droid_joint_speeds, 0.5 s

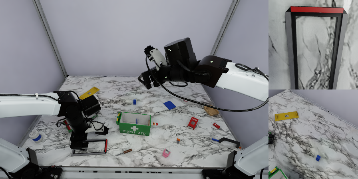R joints 54 86 87 -33 13 4, 296 -64 331, 68 54 -50, 65 -76 6, 95. L joints -50 82 51 -58 3 33, 139 217 68, -1 -5 -100, -99 -11 2, 95. Camera -175 -1 643, 76 0 -65, 1 -100 1

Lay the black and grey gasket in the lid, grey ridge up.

[-0.15, -0.31, -0.15, -0.26, -0.11, -0.04, 0.00, -0.07, 0.04, 0.01, 0.01, -0.01, -0.03, 0.00]
